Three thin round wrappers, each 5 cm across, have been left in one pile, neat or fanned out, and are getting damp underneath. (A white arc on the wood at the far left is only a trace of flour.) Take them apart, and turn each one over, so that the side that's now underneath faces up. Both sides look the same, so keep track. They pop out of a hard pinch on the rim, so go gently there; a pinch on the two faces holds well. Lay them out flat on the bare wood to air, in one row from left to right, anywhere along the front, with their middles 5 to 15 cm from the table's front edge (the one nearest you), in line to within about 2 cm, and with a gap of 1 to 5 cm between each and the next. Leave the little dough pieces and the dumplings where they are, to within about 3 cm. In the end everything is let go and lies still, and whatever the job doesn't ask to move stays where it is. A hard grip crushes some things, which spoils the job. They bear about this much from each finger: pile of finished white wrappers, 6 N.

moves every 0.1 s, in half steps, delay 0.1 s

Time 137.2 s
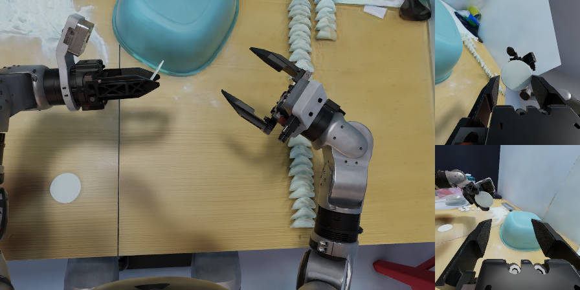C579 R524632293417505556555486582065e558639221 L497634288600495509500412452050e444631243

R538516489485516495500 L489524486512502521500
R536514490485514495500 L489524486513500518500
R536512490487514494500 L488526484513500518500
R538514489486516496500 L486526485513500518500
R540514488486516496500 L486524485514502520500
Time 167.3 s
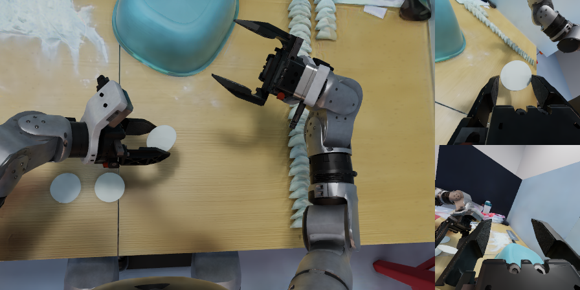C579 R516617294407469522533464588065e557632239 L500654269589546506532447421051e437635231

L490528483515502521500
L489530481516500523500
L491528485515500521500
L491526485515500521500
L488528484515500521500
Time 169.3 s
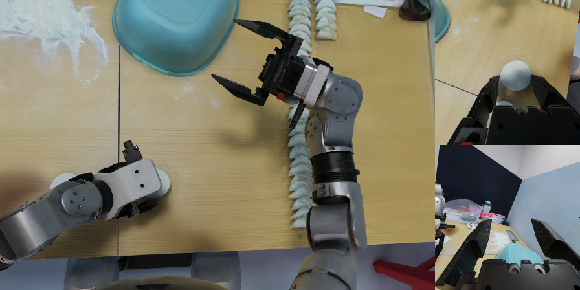C579 R516617294407469522532464588065e559631239 L498670255560577521538495408051e435637224

L494512497504498507500
L495512499
L495514499
Re508492502 L494514501
Re508492502 L492516502
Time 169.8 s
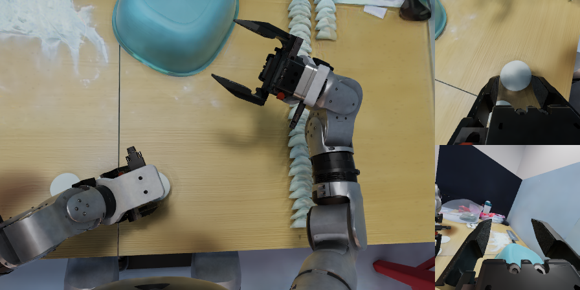C579 R516617294407470522533464588065e559631239 L498672253559578521538497407051e435637223

L492516502
L491518501
L491518501
L492516502
L492512502
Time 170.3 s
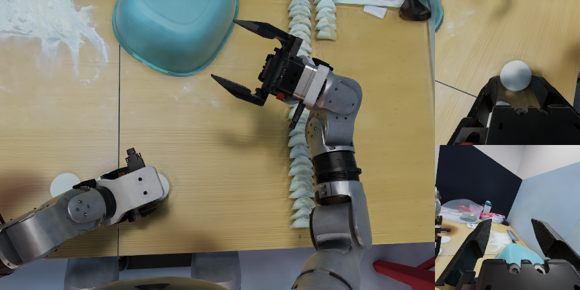C579 R516617294407469522532464588065e559630239 L498674253559578522538497408051e435637222

L492510502
L492508502
L492506502
L491506501
L491506501
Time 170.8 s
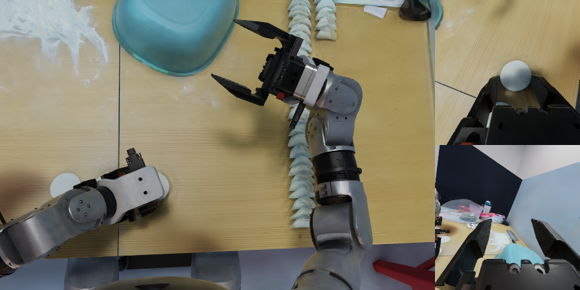C579 R516617294407469522532464588065e560630239 L498675253559578522538497408051e435637222

L494504501
L498502504
Le497494506
Le497494506
hold
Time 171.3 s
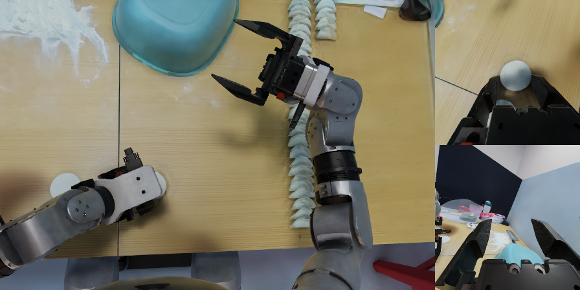C579 R516617294407469522532464588065e560630239 L496675254557579524540499408051e434637222

L504498495
hold
hold
hold
L500500500501500502515
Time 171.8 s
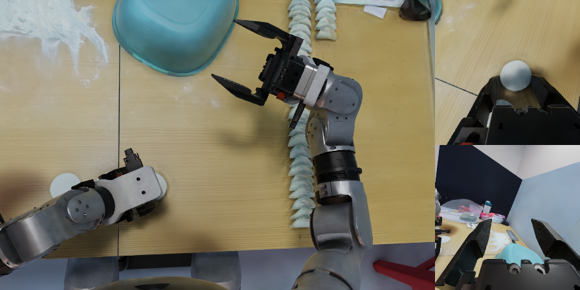C579 R516617294407469522532464588065e560630239 L497675254557579523539498408051e434636222

L500500500501502502515
L500500500500502500509
hold
hold
hold
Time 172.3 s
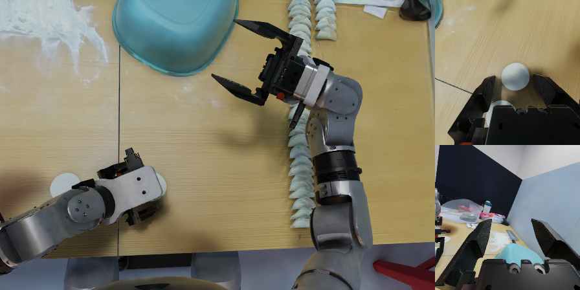C579 R516617294407469522532464588065e560630239 L497675254558578523539498408065e434636223

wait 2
L500492500
L500484500
L500462500
L503444501
L468426493
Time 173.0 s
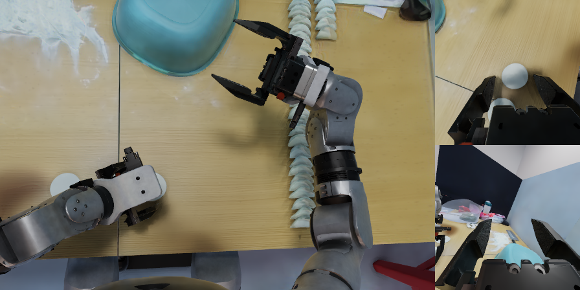C579 R516617294407469522532464588065e560630239 L497670254558579522539498408065e431632222

L433416484
L407408480
L411402478
L453428484500500493500
L507452496504502484500e480422482
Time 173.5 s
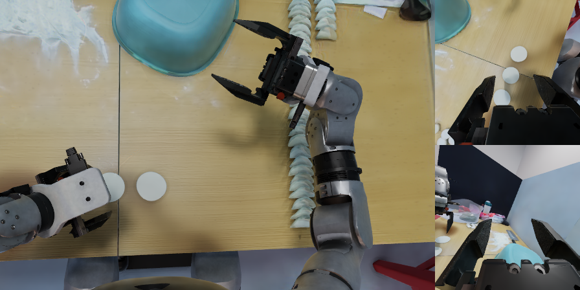C579 R516617294407469522532464588065e560630239 L478656251551583522540500408065e420616219

L529474506506502483500
L506494503
hold
hold
hold
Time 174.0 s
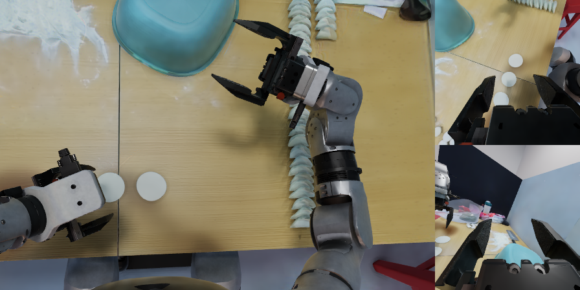C579 R516617294407469522532464588065e560630239 L480651251558578523539499408065e417607217

hold
hold
hold
hold
hold
